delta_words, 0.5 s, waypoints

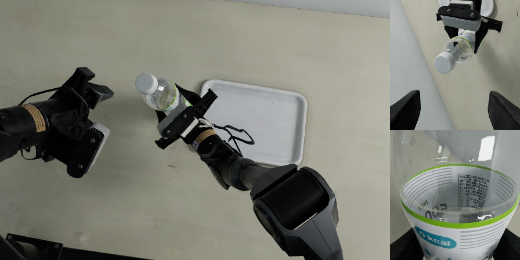R -58 849 395, -57 24 79, 71 -33 62, 59. L -160 624 273, 44 74 50, -49 67 -56, 66. Camera 953, 0 93 35, 100 0 0

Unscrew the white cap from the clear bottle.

R left 3 up 30 near 10 tipaway 12 ccw 5 tipright 8 close 40 L right 17 down 35 away 20 tipnear 1 tipleft 1 close 1
